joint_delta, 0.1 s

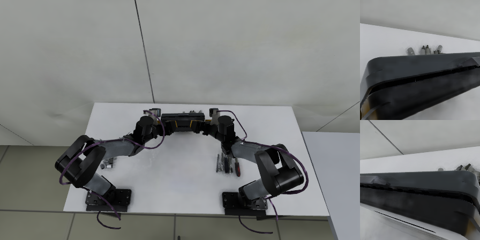R joints 24 87 30 32 -16 27, 350 -106 118, 69 61 -40, 38 -77 -52, 93. L joints -35 90 34 31 2 -34, 344 63 115, 72 -54 -43, -30 -80 52, 93. Camera -136 -11 947, 51 1 -86, 3 -100 1

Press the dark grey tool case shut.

R508510514502471511500 L490512519523526490500
